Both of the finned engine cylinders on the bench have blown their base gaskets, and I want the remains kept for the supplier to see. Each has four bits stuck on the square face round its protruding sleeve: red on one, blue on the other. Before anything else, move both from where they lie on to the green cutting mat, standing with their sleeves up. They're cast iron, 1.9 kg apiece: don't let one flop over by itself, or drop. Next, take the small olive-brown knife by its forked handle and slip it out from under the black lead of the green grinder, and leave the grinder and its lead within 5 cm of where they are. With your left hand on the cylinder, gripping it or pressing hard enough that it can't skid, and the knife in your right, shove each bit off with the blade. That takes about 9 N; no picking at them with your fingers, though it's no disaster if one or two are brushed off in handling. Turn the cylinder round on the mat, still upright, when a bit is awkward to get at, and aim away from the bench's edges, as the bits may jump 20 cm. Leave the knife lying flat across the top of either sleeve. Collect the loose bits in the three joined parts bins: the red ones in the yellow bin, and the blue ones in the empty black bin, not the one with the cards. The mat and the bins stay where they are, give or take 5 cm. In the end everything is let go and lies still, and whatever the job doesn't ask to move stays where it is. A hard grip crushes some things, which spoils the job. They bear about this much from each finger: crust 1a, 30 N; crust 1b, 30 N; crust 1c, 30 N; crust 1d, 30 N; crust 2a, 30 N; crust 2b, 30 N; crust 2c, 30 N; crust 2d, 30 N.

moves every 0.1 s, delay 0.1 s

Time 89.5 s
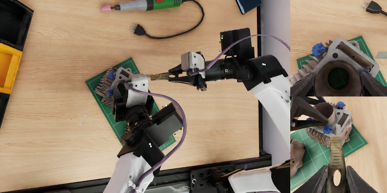C571 R569642268427567492502514599023 L537650260491574567599499514054

R508495480506508497490 L502498500500515500490
R508491485509511496490 L503497500499523501490
R508494490510512495490 L504497500499527500490
R509500491509513494490 L506496501499530501490
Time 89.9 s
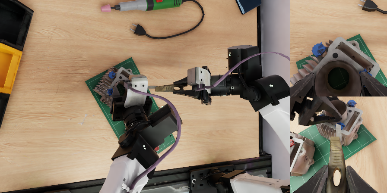C571 R573638258427568499508510599023 L537650260499574567600499503054

R509502491509514493490 L509496500500532501490
R508502491509514493490 L511495499500533500490
R504501492509514493490 L513495498501534500490
R500500495510514494490 L515495496501536500490
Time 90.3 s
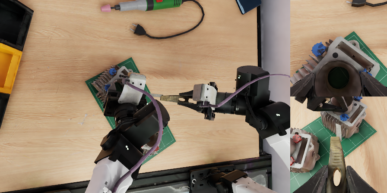C571 R576638250430570511518502598023 L535650261513575565598499482054

R497501496509515494490 L516495495501537499490
R496503496509516494490 L518495494501538499490
R486503495510518493490 L518495493502537498490
R476503494512520493490 L519495492502536498490
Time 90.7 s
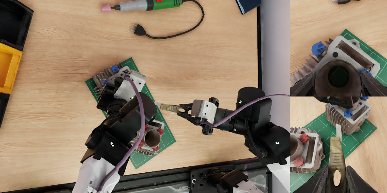C571 R574638242434572522526494597023 L535650262526576559591500460054

R475503499511520494490 L519495491502532497490
R479501505511521496490 L520495490502532497490
R484500512511523497490 L519495491502534496490
R483499511511522497490 L519496491502536496490
